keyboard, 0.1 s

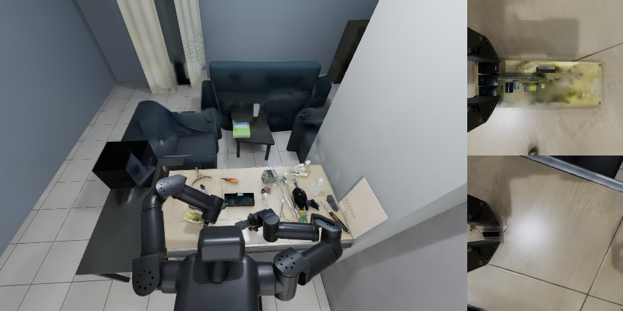R 89 1187 411, -16 97 17, -35 -22 91, 19. L -175 1180 435, -22 97 6, 31 1 95, 43. Camera 1208, -1 77 64, 100 1 0

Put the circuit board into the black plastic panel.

L> r11 x17
